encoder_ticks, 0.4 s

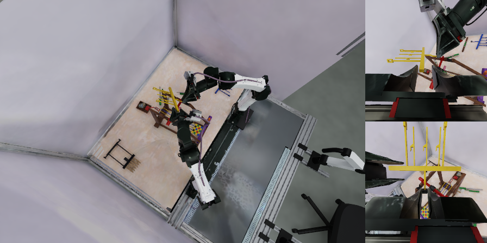R joints 32 82 96 -28 -21 15, 325 -28 417, 57 79 -22, 70 -61 -36, 15. L joints -35 73 92 -24 19 35, 310 52 463, 59 -80 -8, -70 -46 -55, 38. Camera 128 300 1298, 15 -24 -96, -84 -54 1
2411,2981,3138,1731,1809,2214,15,1651,2878,3092,1779,2267,2442,38

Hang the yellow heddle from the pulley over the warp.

2414,2979,3137,1725,1812,2216,0,1650,2876,3115,1779,2268,2456,38
